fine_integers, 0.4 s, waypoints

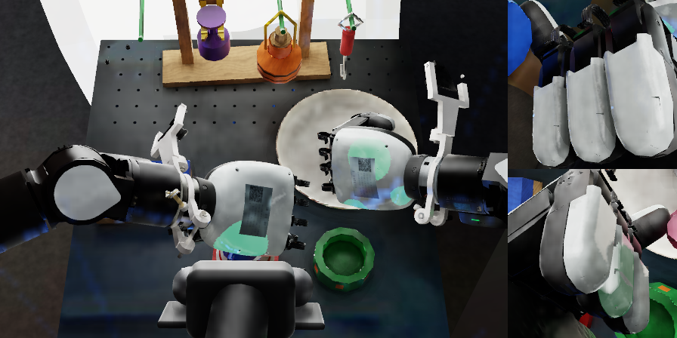R 429 -148 117, 49 -13 -86, -17 -98 5, 13, tips 22 88 74, 26 52 80, 22 75 6, 41 72 -3, 58 70 -12. L 325 22 144, -2 2 -100, 0 -100 -2, 44, tips 27 -106 79, 29 -39 86, 13 -78 8, 31 -76 -3, 47 -74 -13. Camera 3 0 859, 48 1 -87, 0 -100 -1
42897,-14773,11736,29362,-2317,7927,1271,2223,8772,7407,2614,5189,7973,2202,7498,619,4076,7176,-340,5825,7023,-1232,32507,2165,14389,-31245,70,326,4410,2653,-10565,7882,2926,-3919,8631,1325,-7831,759,3140,-7586,-337,4680,-7429,-1344

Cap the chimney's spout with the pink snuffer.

42902,-14770,11724,29365,-2302,7934,0,2222,8782,7410,2612,5143,7993,2208,7501,631,4076,7176,-341,5823,7022,-1237,33850,3090,17865,-32180,-1832,1667,3079,2649,-10603,7884,2922,-3868,8644,1333,-7834,771,3136,-7585,-342,4675,-7427,-1351
